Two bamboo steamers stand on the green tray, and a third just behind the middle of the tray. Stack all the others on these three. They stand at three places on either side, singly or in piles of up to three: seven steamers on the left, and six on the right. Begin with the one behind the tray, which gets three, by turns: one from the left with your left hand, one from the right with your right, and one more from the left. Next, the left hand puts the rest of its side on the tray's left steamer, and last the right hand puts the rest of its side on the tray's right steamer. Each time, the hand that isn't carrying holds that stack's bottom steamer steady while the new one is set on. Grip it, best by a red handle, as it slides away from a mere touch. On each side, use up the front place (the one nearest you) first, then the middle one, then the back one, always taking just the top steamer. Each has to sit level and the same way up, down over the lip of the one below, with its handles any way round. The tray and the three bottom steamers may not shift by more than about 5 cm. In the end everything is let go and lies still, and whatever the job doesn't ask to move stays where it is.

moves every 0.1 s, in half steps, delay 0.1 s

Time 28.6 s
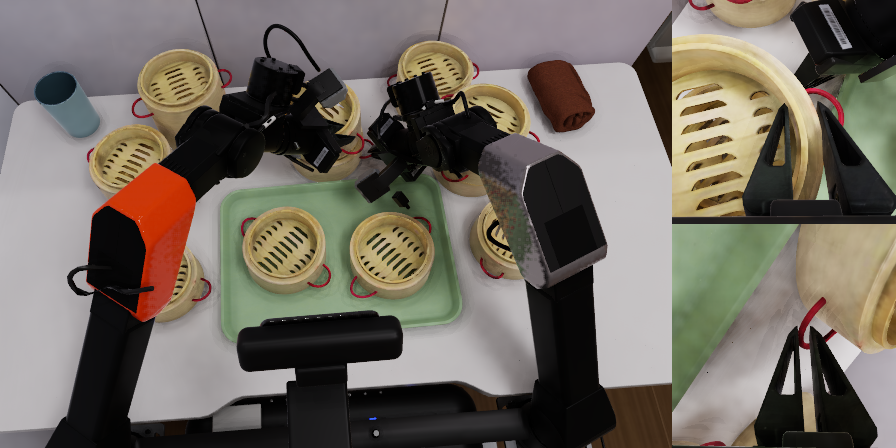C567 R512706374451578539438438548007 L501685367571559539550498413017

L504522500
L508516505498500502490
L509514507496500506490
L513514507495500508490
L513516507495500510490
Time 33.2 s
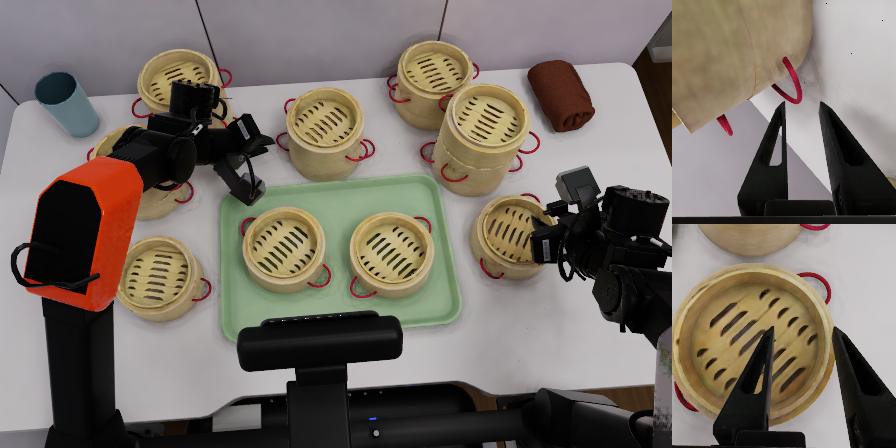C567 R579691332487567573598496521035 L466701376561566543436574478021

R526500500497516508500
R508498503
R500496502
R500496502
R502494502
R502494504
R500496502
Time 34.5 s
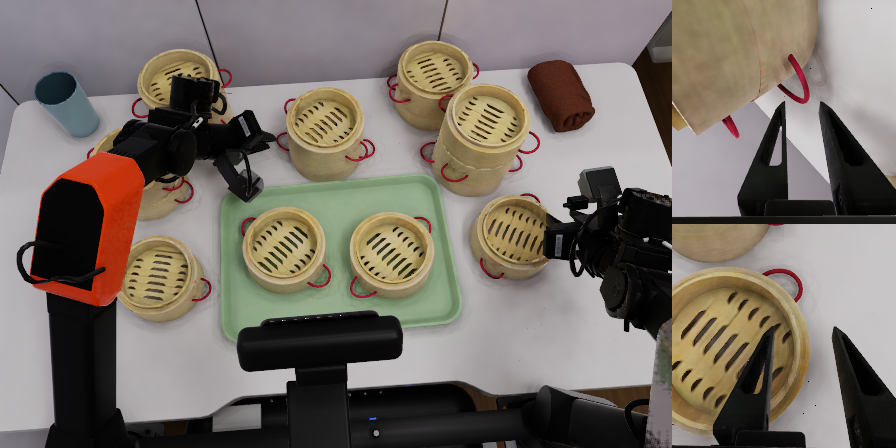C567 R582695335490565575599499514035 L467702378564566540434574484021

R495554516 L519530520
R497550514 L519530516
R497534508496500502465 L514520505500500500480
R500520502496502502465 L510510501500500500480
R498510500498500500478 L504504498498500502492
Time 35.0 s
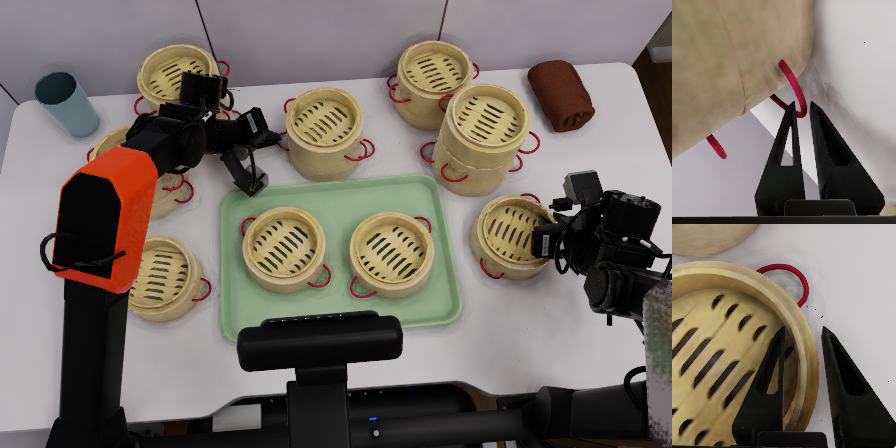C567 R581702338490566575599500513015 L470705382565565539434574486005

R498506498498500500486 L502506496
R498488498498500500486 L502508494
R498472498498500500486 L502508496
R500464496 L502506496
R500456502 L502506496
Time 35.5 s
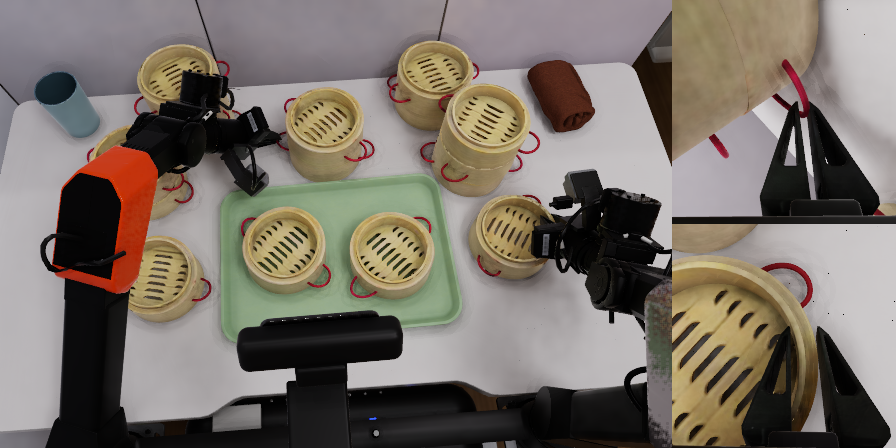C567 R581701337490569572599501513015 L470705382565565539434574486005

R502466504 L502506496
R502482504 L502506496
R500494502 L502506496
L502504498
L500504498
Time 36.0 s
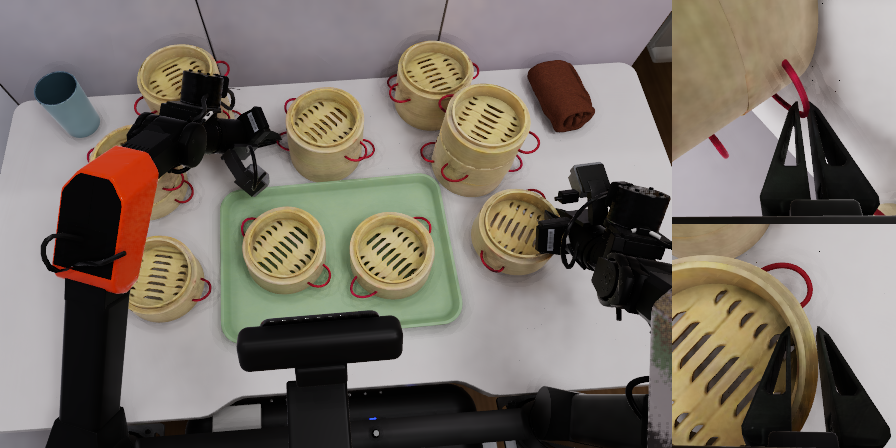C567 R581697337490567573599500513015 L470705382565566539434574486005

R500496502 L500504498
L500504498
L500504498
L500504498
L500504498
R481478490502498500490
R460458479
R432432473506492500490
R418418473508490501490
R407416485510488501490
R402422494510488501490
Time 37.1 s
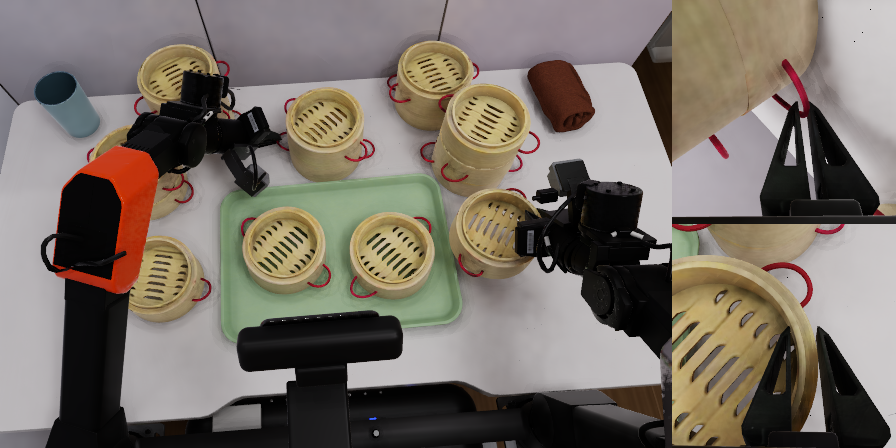C567 R568686332488567573599501516015 L470705382565566539434574485005

R397436514506488500490
R393450530504488500490
R394470552502488500490
R397488562498488498490
R404500577498490498490
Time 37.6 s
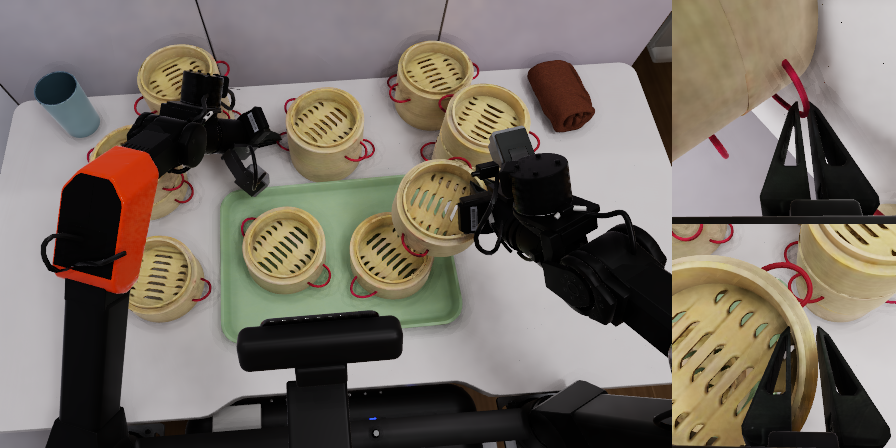C567 R541669340479561577597501525015 L470705382565566539434574485005

R407508585498492498490
R412518593498494498490
R414522598498494496490
R418526600496492496490
R420530600496492496490
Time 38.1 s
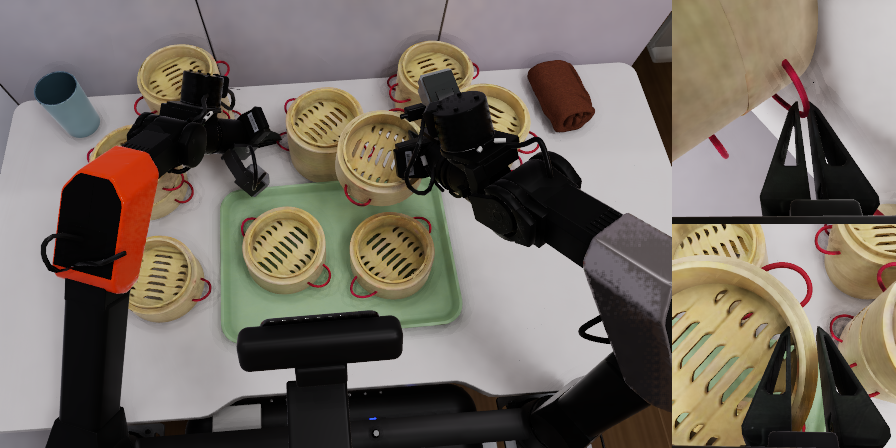C567 R523667358475559577595501530015 L470705382565566539434574485005

R424532602496494498490
R426534604496494498490
R437534589496494496490
R450534576498494496490
R472532544
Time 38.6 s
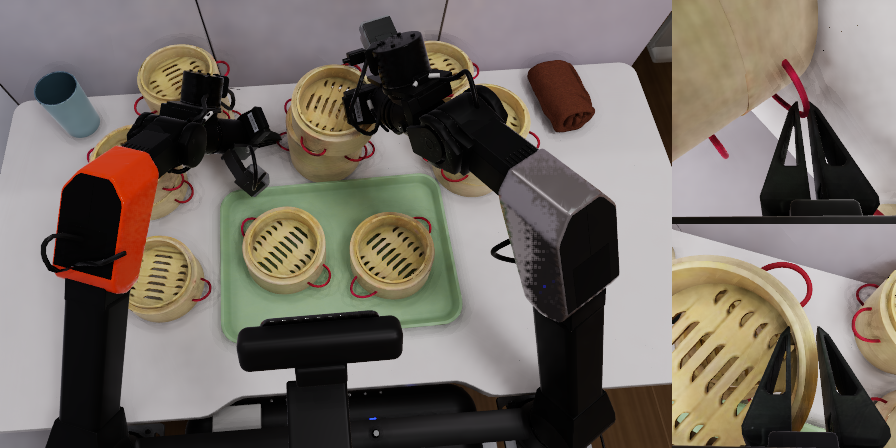C567 R506668381471558576593500536015 L470705382565566539434574485005

R490528521
R500518504
R500504502
hold
hold
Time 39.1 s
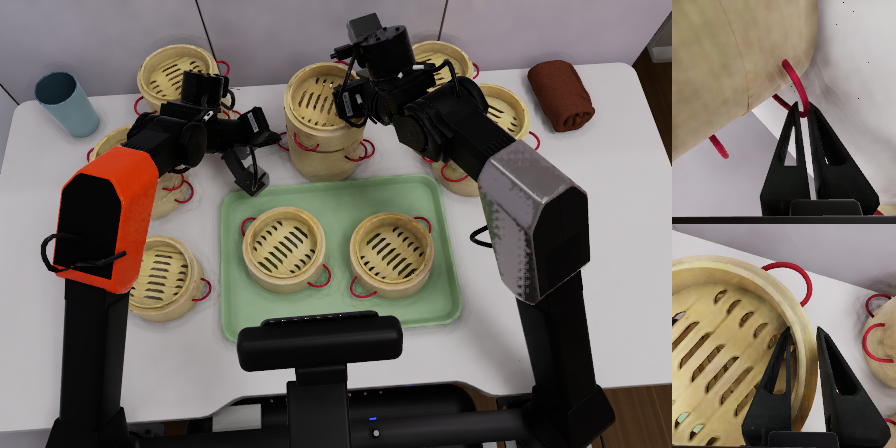C567 R504671383471559575593499537015 L470705382565566539434574485005

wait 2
R500516502
R498530506
R500532504
R500528504
R497516508496500500490
R495510512494500500490
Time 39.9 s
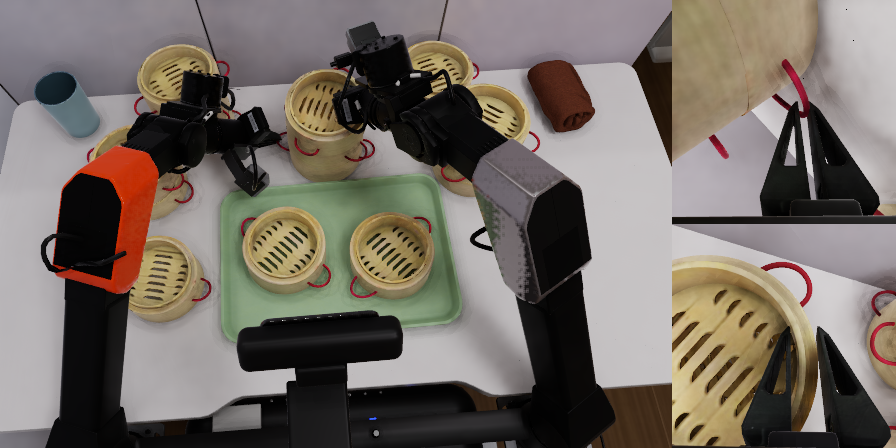C567 R504677384471560575593499537015 L470705382565566539434574485005

R495510516490502497490
R493516515488502495490
R495520510488500495490
R498524502488500495490
R500520500492500497490
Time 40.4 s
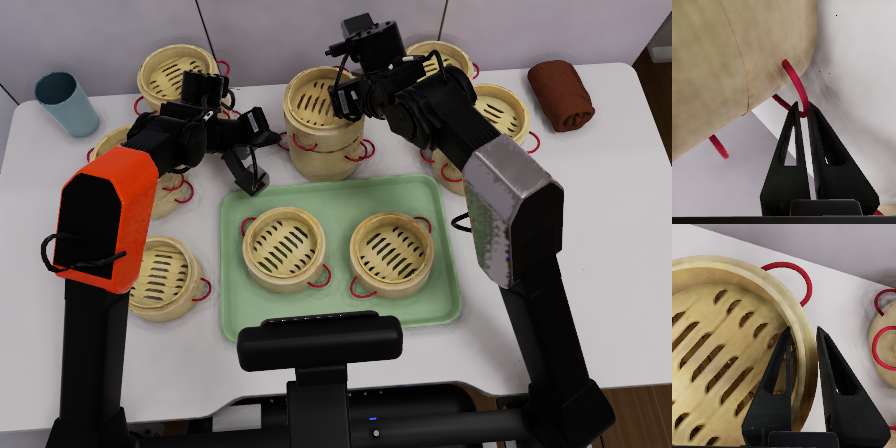C567 R503678386473567570593499537015 L470705382565566539434574485005

R498510502
R500506500
hold
hold
hold
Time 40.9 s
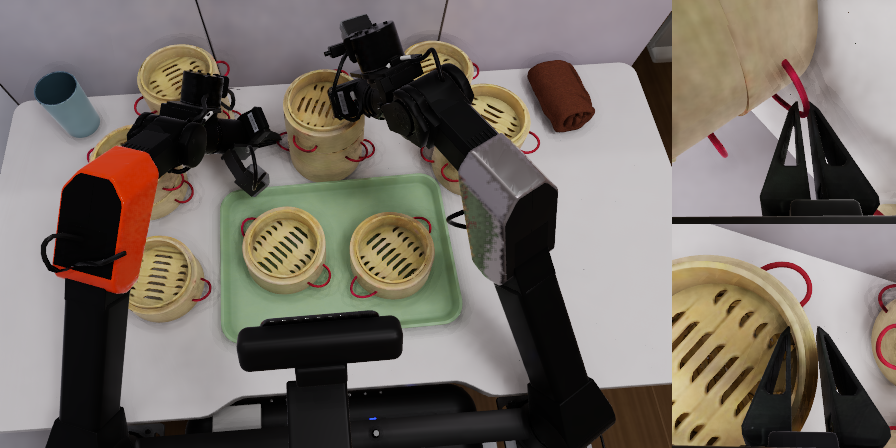C567 R503679386473567569593500537015 L470705382565566539434574485005

hold
R500498500498500500521
R500494500500500500521
R505478486504500500517
R512466471506500500500
R517446459508500503500 L500500500500500500517
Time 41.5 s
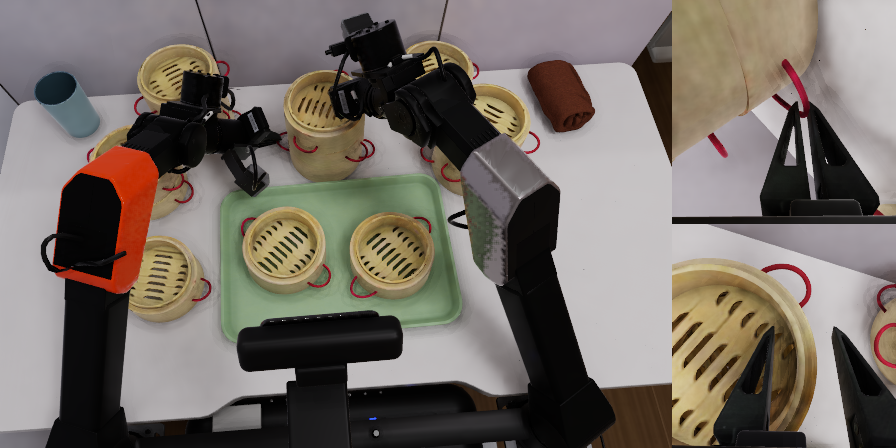C567 R504678385473567569593500537035 L470705382565566539434574485005

R516426455512500505500 L500498500500500500517
R527436458514490495500 L498494498500500500513
R537454463515480483500 L498478504
R545478467516470469484 L482458501508500499500
R548492474519464461484 L468444495508500499500
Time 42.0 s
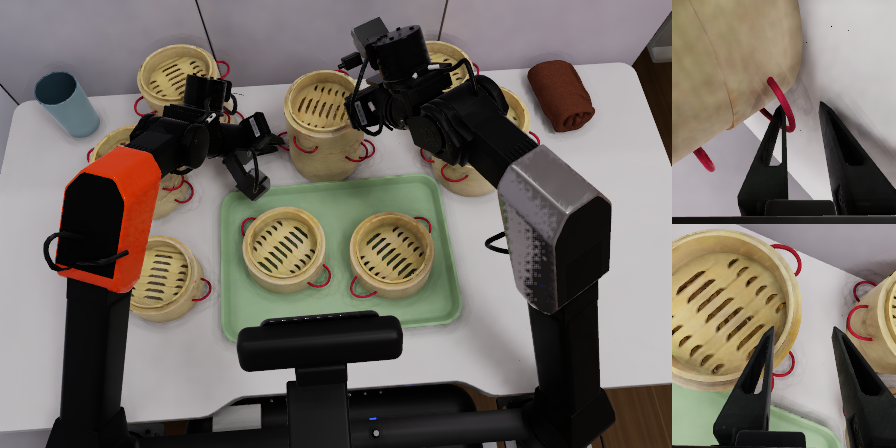C567 R510668376470562573586484549029 L470708379564568535433572483021

R540510475519460459490 L465430487505490490500
R532518478517460459500 L465418487503480484500
R524530482517460457500 L468408475500466474515
R517536485517460457500 L472398468497454466515
R509548487515460457500 L463398455493450463509
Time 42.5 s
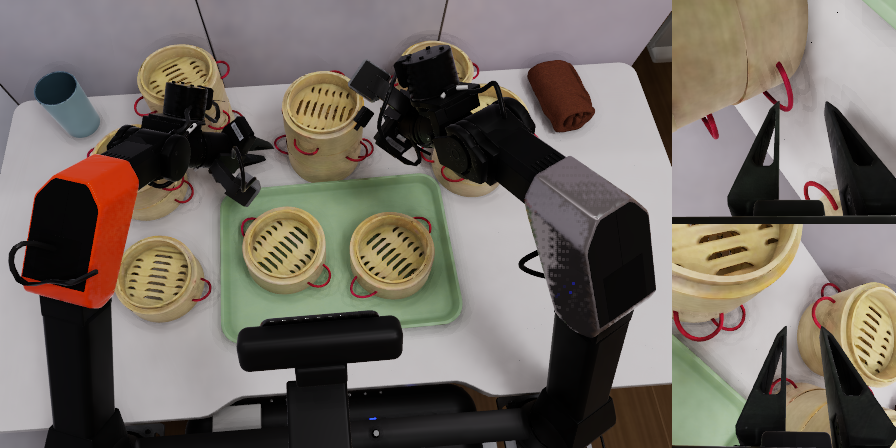C567 R517673372468562571554450568020 L465702372566565538446576464031

R505554490515460457500 L458400453495450461500
R499558492515460457500 L448410450495450461500
R497562492516460455500 L440420447495448463500
R494566494518460455500 L432430446495448463500
R491568491516458455500 L430436444495448461500
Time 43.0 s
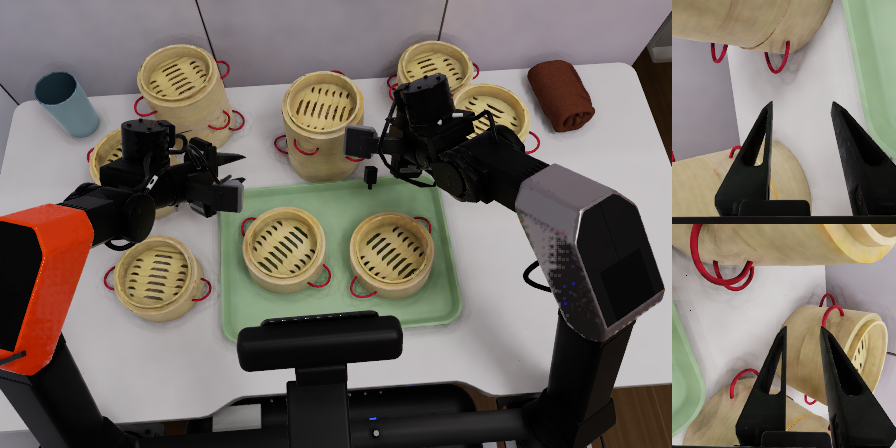C567 R518685371466563570498425566020 L454691355562553557500573432036

R491572491514460455500 L422446444495448463500
R491572493513462457500 L420452444495448463500
R492560493511470465500 L418460445493448463500
R494550494506476472500 L418464445493448463500
R496528496503488486500 L418470445493446465500
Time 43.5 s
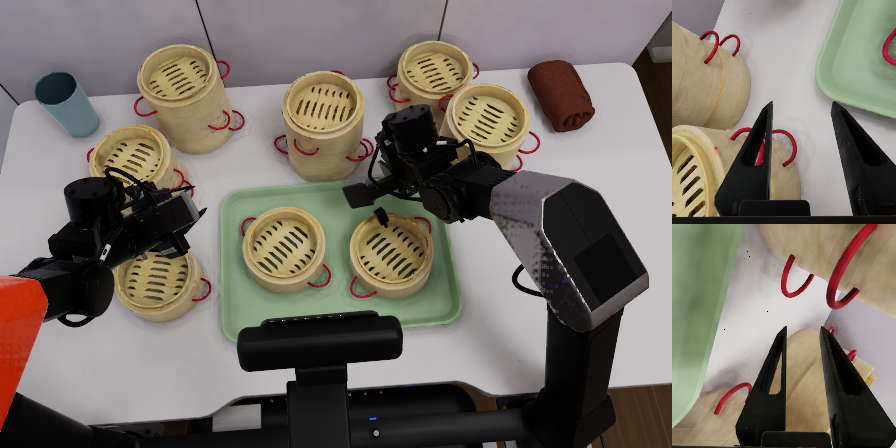C567 R516699369467566567454426550020 L437691340549549572552550431036

R498514498 L418472445493446465500
R498506500 L420474448493448465500
R498506500 L422476450493446465500
R498506500 L426478452493446467500
R498504500 L430480452492448469500
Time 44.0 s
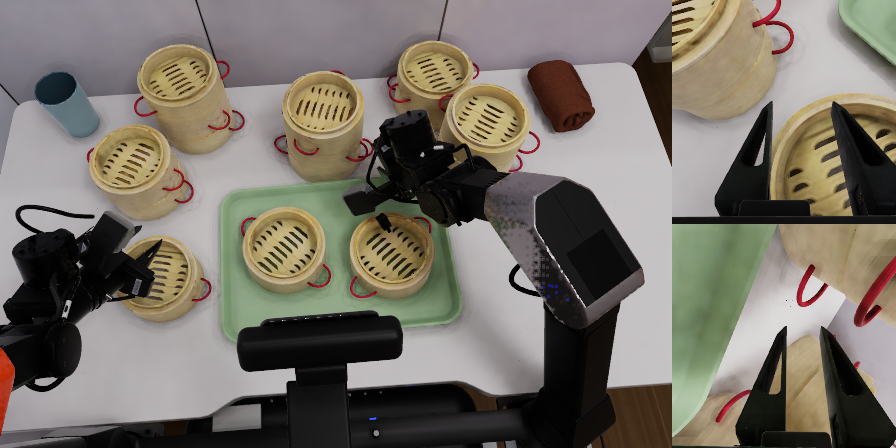C567 R516700369467566567453427549020 L422693326532552579586518453036

L443476465498458476500
L456474476501466482500
L473470492507482492500
L484470503512494501500
L491470511514498503500
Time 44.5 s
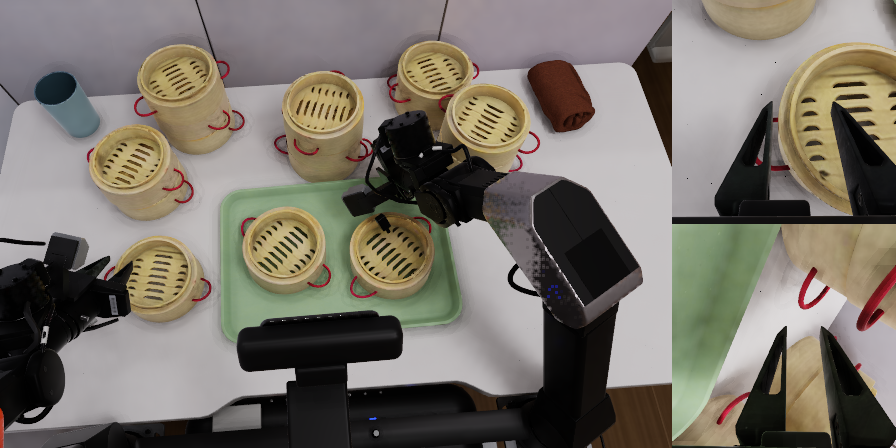C567 R515700369467567567452427549020 L413695317520557580597497477036

L491472513514498503500
L493472511514498503500
L493474511512498503500
L495480508508498503500
L496488506
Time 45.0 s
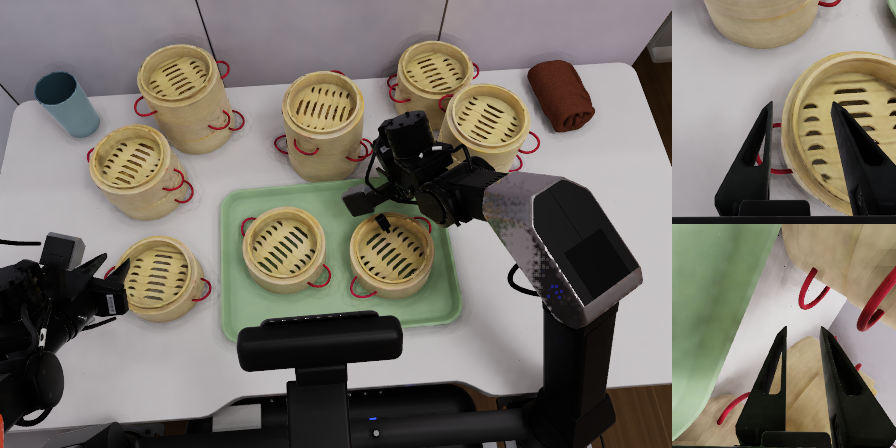C567 R515700369467567567452427549020 L413693318520554582597499477036

L496490504
L498496502
hold
hold
hold
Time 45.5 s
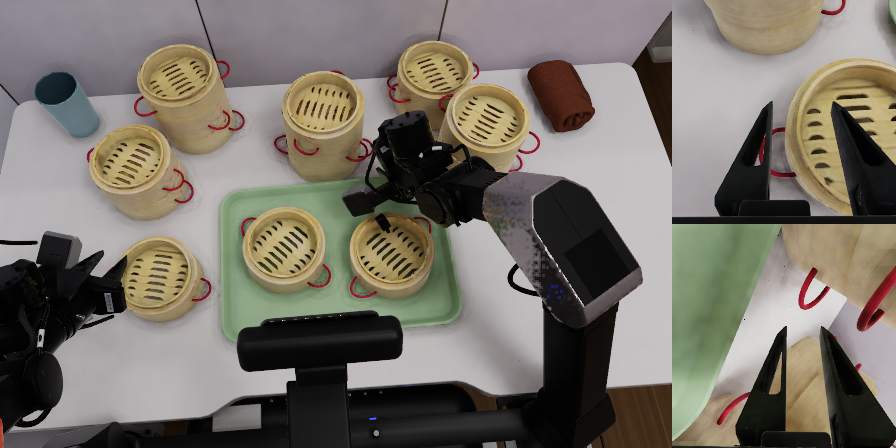C567 R515700369467567567452427549020 L412692318519553583598500478036

hold
R492508505500498500500 L503524510
R485518509 L506548521
R483526515500496498500 L511572519494502500500
R483528517 L511578517490502497500
R487528517 L507554509490502497500
R491534515 L506534498490502497500
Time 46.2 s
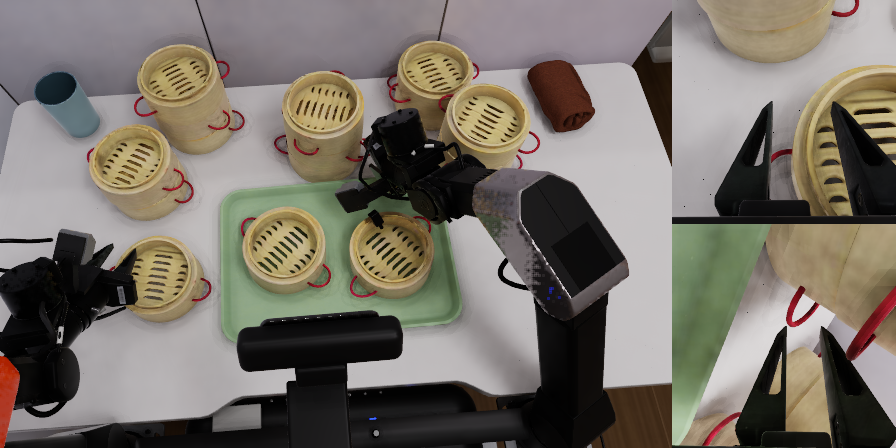C567 R512701373465564568453425546020 L412701324518551584598501478036

R497536508496500496481 L504514494496500500465
R504536500494500496481 L504506496498500500465
R506538494492500493492 L504506496498500500479
R507538492492500493500 L502506498498502500484
R507538492492500493500 L502488498498502500484
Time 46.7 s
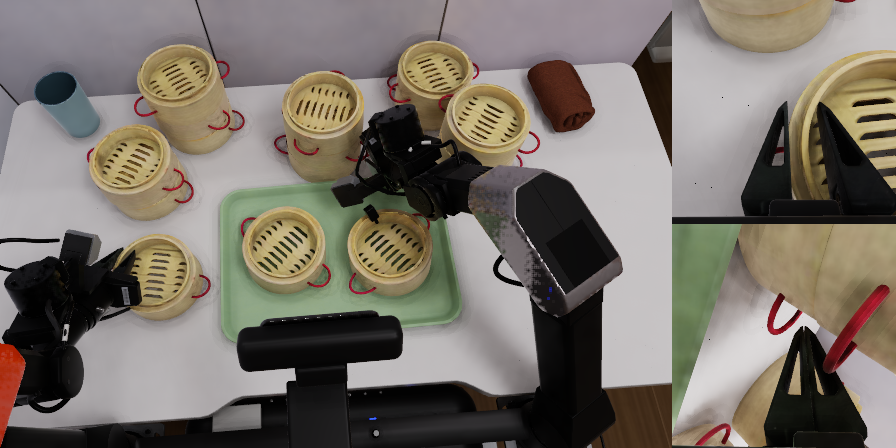C567 R510701375463562569454423545000 L413702324518552584598501478018

R509538493493500491500 L500472498498500500484
R508538495493500491500 L500460498
R508538495493500491500 L500450504506500500490
R509538493493500491500 L499458508510500501490
R507538492493498491500 L499474508508500501490
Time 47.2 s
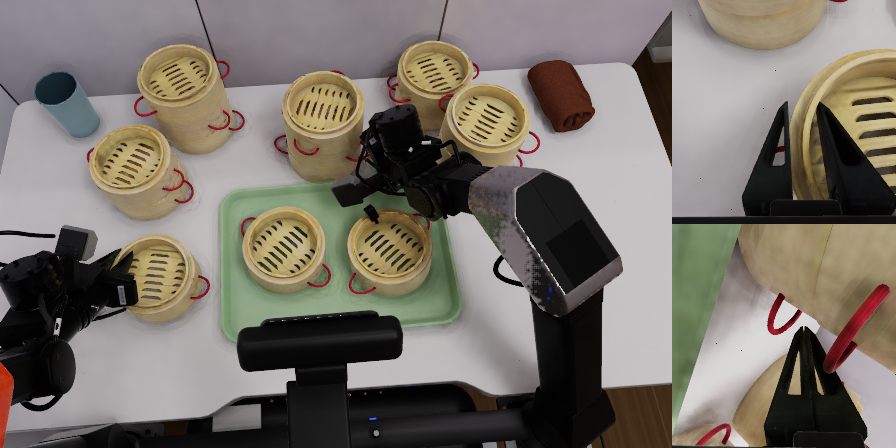C567 R510701375463562569454423545000 L413697323519555582598499478017

R508538495493500491500 L500488504
R508538495493500491500 L500490504
R509538493493500491500 L500490504
R509538493493500491500 L500490506
R508538495493500491500 L500494504
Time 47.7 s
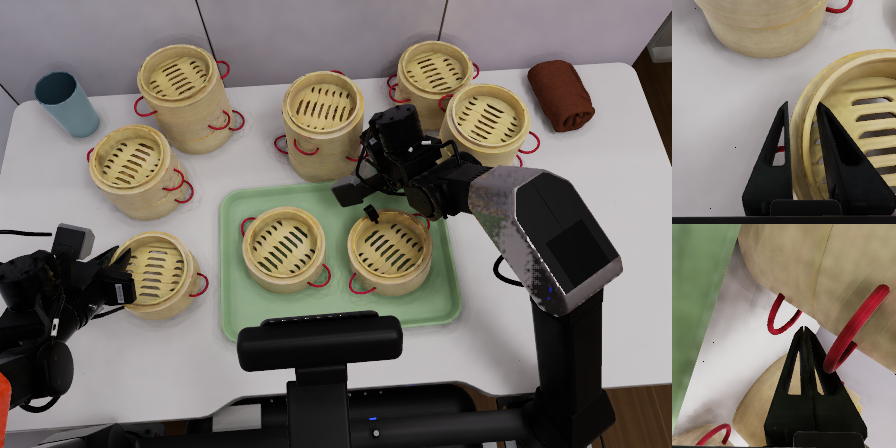C567 R510701375463562569454423545000 L413696323519554582598500478017

R508538495493500491500 L500496502
R509538493493500491500
R509538493493500491500
R508538495493500491500
R504516494496500496500
R502494496500500500500
R509496491490492499519
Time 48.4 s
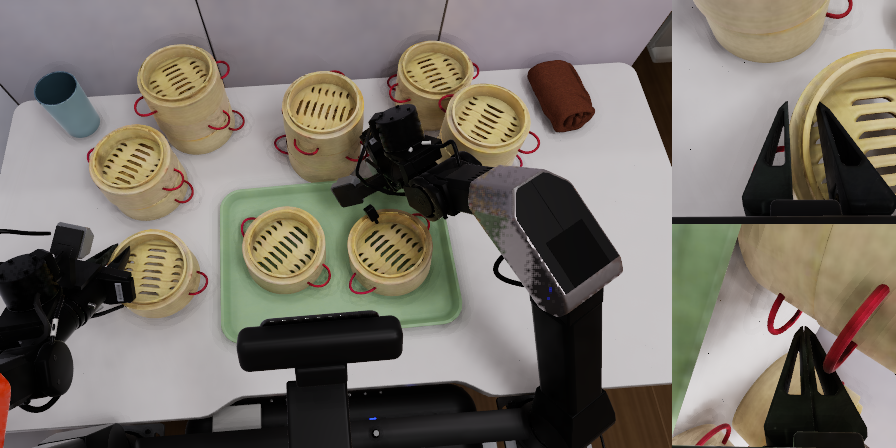C567 R511701374464563569454424546000 L413696323518553583598500478017

R515496487480484500519
R523494492474482500514
R522484498476484502500
R518486495478484502500
R519492493480484500500
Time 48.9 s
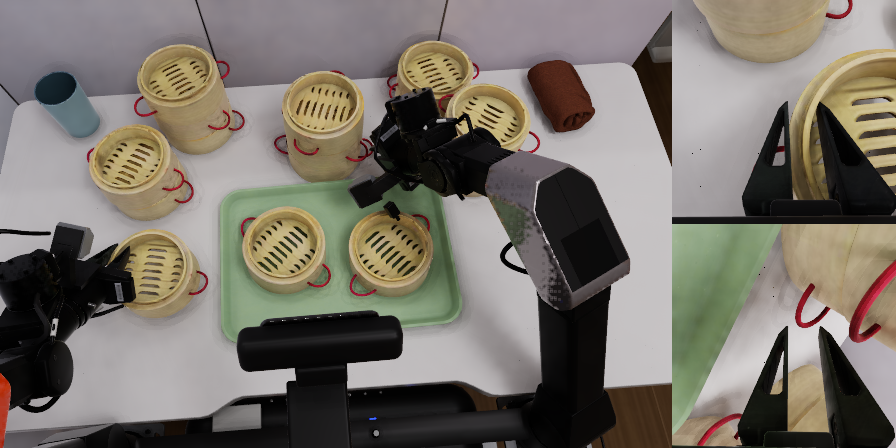C567 R514700370455575548446434553018 L413696323518553583598500478017

R512498497488490501500
R504500502
hold
hold
hold
